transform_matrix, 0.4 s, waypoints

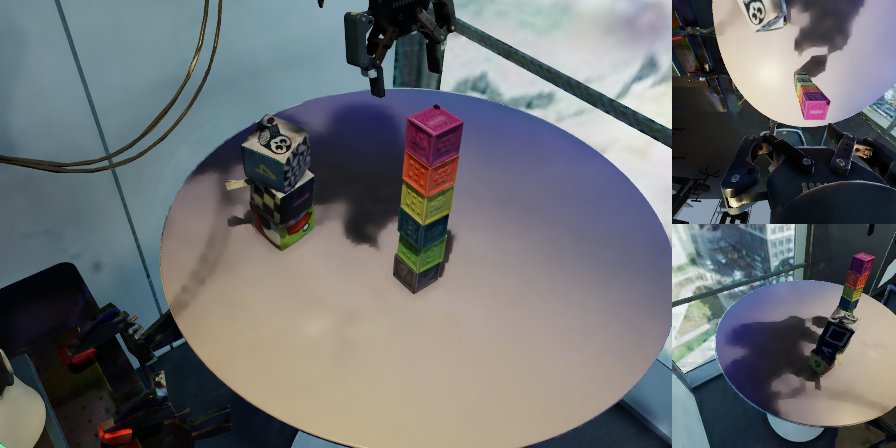R 604 -104 390, 1 -25 -97, 100 -1 1, 88. Camera 128 -609 807, 42 59 -69, 81 -59 0
matrix: 0.008 1.000 0.010 0.604 0.968 -0.005 -0.252 -0.104 -0.252 0.012 -0.968 0.390; gripper: 0.088

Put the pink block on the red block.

matrix: 0.004 1.000 -0.005 0.597 0.967 -0.006 -0.256 -0.104 -0.256 -0.004 -0.967 0.391
